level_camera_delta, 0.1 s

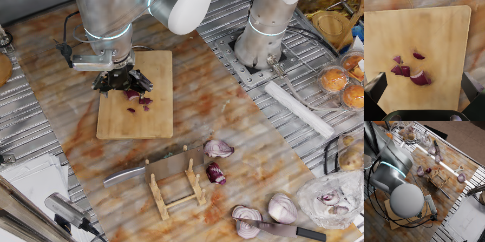R -133 893 532, 0 100 -1, -100 0 0, 96. Camera 999, 4 89 46, 100 -4 0

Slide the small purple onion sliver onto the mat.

R503517499501477500500
